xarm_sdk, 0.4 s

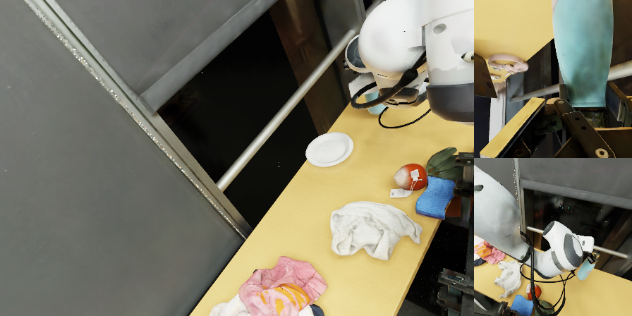R 645 -481 248, 29 -80 -52, 94 34 0, 44. Camera 310 365 743, 69 -44 -58, -72 -52 -46
arm.set_servo_cartesian([644.7, -481.3, 248.4, 179.7, 58.6, 109.7])
arm.set_gripper_position(422)

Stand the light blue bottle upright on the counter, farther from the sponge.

arm.set_servo_cartesian([653.6, -550.1, 251.4, 180.6, 57.8, 110.1])
arm.set_gripper_position(43)
